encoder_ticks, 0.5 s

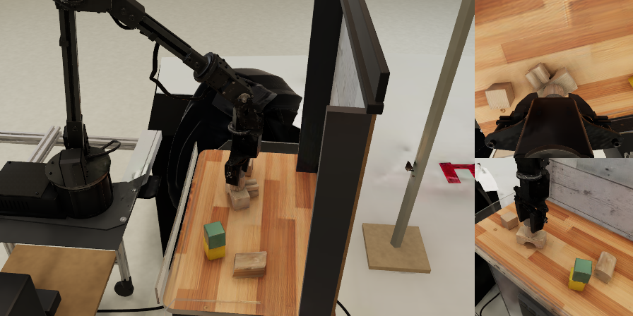R joints 15 7 35 0 50 29, 254 71 63, -4 -1 -100, -24 -97 2, 39. Camera 301 -599 613, -6 79 -61, 100 7 1
2219,2128,2444,2051,2617,2374,39

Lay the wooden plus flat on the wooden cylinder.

2224,2194,2288,2061,2833,2200,39
